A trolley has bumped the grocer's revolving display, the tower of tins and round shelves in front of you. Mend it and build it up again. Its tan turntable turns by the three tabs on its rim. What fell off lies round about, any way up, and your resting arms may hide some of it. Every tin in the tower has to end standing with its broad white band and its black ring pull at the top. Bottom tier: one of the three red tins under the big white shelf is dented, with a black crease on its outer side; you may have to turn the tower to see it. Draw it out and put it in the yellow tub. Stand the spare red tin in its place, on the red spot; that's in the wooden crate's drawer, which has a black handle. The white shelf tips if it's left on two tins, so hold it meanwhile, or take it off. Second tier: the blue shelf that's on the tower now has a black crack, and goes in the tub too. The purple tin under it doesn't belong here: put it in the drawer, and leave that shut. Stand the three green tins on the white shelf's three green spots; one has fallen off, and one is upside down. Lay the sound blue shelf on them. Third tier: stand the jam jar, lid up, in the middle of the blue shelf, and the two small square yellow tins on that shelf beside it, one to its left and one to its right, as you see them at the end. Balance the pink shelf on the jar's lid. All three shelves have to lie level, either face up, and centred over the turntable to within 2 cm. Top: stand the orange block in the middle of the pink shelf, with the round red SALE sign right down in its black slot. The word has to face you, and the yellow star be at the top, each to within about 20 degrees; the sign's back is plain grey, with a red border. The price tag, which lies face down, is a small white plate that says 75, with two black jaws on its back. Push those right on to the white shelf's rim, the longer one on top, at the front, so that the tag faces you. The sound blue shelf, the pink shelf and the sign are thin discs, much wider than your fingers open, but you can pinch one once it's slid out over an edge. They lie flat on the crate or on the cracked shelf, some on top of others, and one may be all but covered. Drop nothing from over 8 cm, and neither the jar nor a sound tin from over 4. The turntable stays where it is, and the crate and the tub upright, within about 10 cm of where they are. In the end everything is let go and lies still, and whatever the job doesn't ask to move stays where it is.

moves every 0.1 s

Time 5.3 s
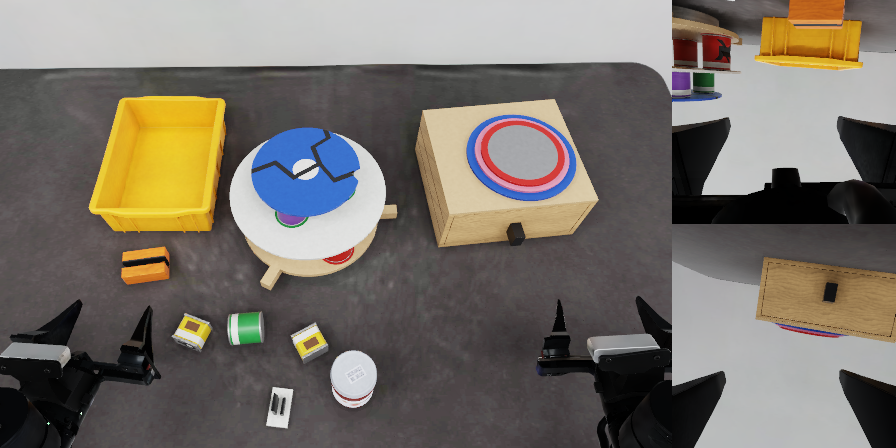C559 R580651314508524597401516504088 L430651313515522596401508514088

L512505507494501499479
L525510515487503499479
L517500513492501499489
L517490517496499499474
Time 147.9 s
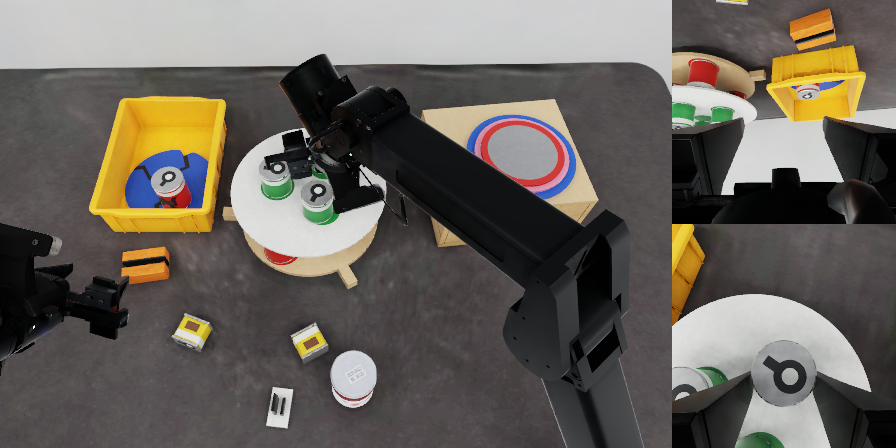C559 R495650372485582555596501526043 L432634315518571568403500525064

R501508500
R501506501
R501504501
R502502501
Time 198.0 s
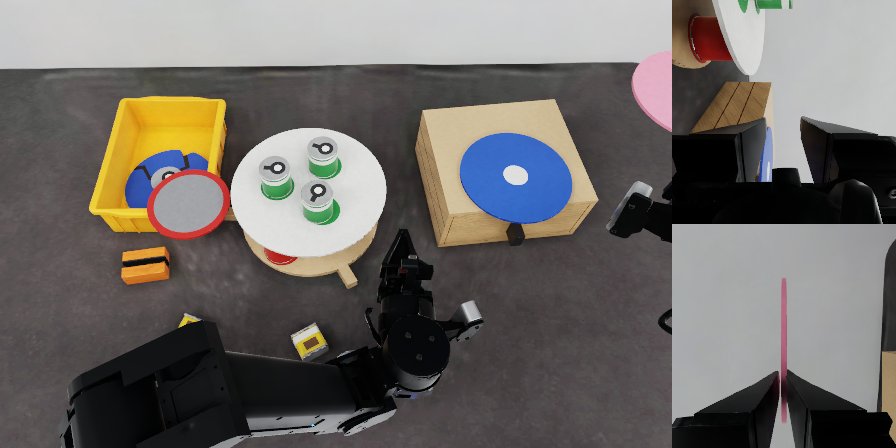C559 R598606344526500597500600500004 L522648336506505600500400505026

L540505503502507501500
L528504501501506501500
L527505502501505501500
L532506505501505501500
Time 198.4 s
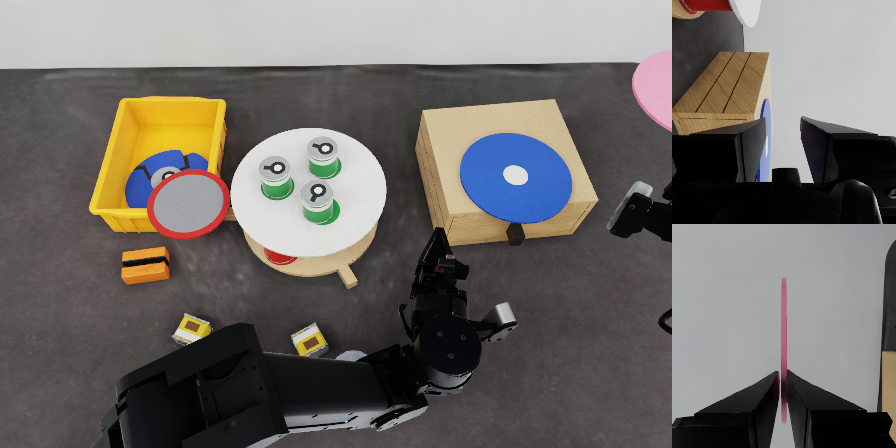C559 R598606344526500597500600500004 L534649337512503599499400504026

L538510504501506502500
L526508502501505502500
L526508503501504502500
L533509505501504501500
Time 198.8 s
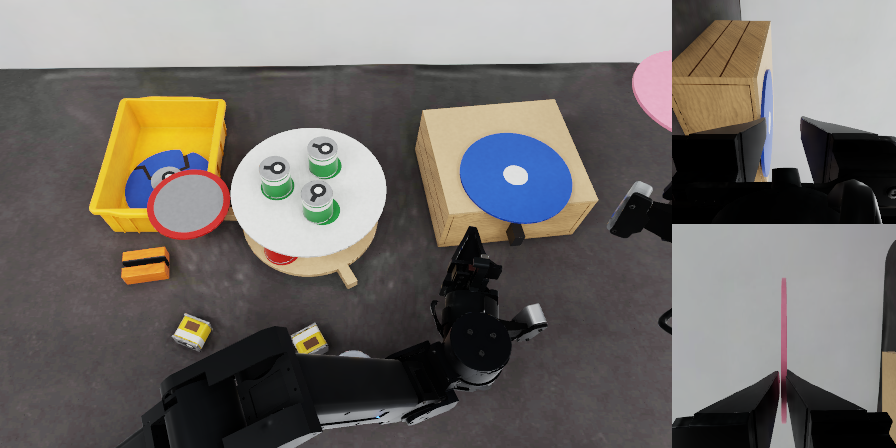C559 R598606344526500597500600500004 L545651339517502599499400502026

L535512506501505502500
L525512503500505503500
L521509502500504502500
L521507503501503501500
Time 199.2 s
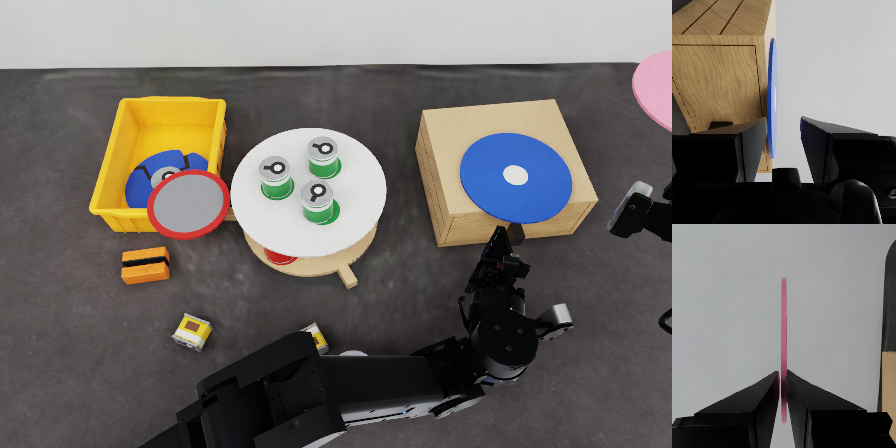C559 R598606344526500597500600500004 L555654341521501598499400501026

L519509503501503502500
L516510502500503503500
L513508502500503502500
L512506501
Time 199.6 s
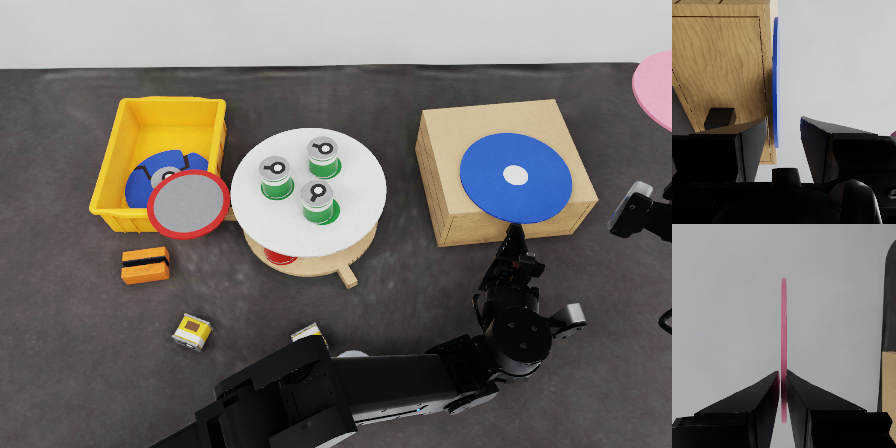C559 R598606344526500597500600500004 L560655342523501597499400501026

L510507501
L510507501
L510507501
L509507501500502502500
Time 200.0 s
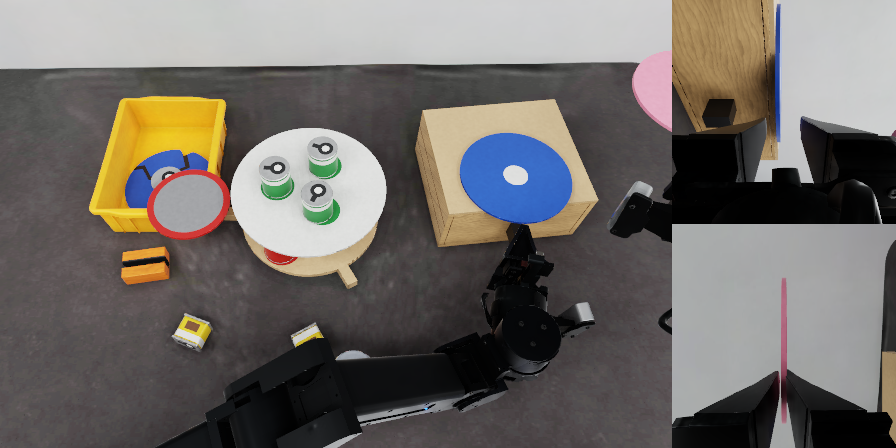C559 R598606344526500597500600500004 L563656342524501597499400501026

L506507500
L504506500
L503505500
L502504500
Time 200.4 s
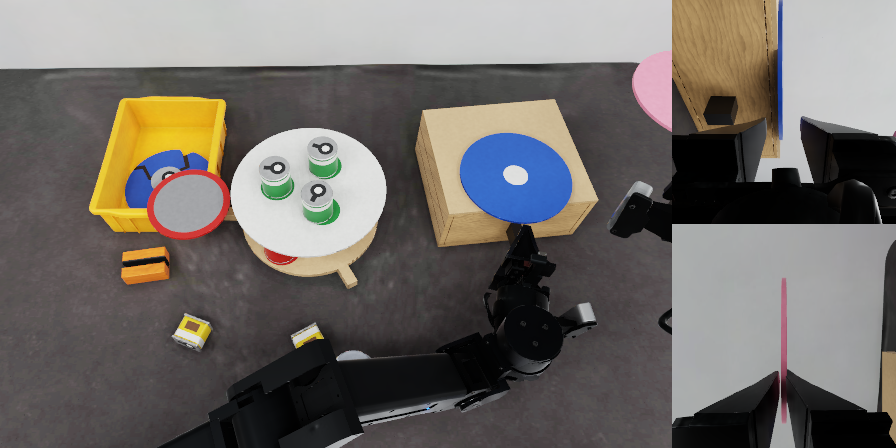C559 R598606344526500597500600500004 L564657342524501597500400501026

L502505500
L502505500
L502504500
hold
